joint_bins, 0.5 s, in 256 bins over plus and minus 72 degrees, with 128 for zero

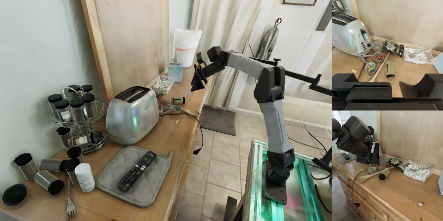R joints -36 124 127 -53 -41 -45, 477 -245 130, 78 23 -58, 35 -93 11, 68. Camera 233 592 511, 37 -76 -54, -89 -46 4

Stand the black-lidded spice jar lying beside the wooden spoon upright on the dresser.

126 136 137 125 125 124 233
